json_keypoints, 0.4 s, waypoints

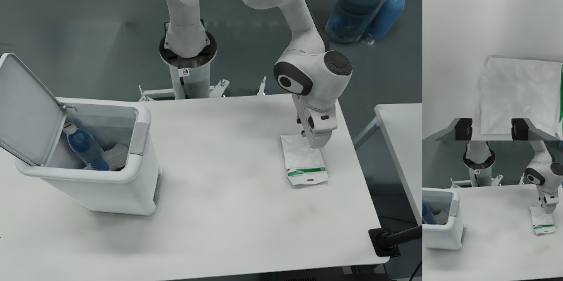R 491 317 89, -1 0 -100, 100 2 -1, 35. Camera 915 -42 859, -47 8 -88, 15 99 1
{"arm": {"points": [491.3, 317.0, 208.8, 463.0, 316.4, 89.0, 518.3, 317.4, 88.7]}}

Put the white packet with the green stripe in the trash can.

{"arm": {"points": [492.6, 322.7, 201.9, 464.0, 321.7, 81.9, 521.6, 323.3, 82.0]}}
